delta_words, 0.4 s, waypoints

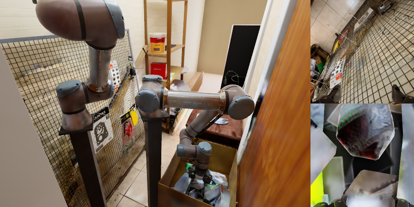R 281 956 704, 0 100 0, -91 0 42, 66. L -460 95 1130, -14 87 48, -96 0 -28, 87. Camera 720, 0 46 89, 100 0 0

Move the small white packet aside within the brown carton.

R right 6 down 2 near 1 tipaway 0 close 40 L open 1
